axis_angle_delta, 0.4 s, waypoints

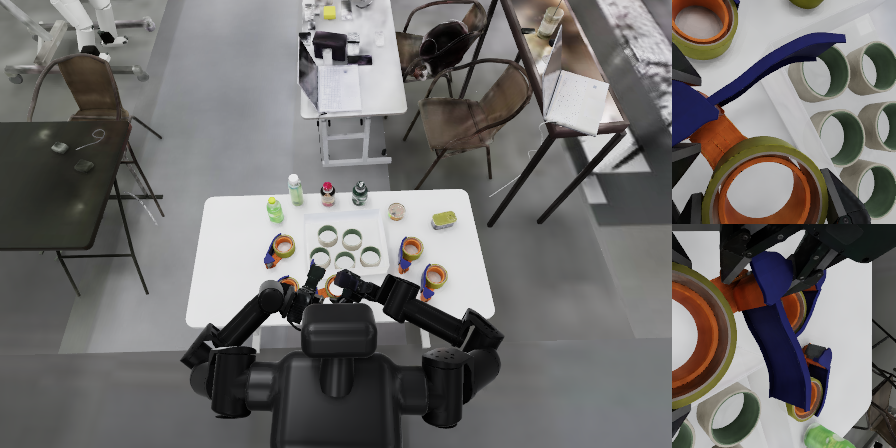R 387 25 137, 31 69 -65, 95 -27 16, 90. L 350 101 137, 45 -12 -89, -39 -92 -7, 44. Camera -100 -17 1474, 49 3 -87, 3 -100 -2

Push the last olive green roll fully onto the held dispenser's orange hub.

right position: -0.2 -0.3 1.1; rotation: 0.91 -0.41 0.03 0.1; gripper: 10.6
left position: -0.1 -0.1 0.0; rotation: -0.62 0.69 -0.38 0.1; gripper: 0.0
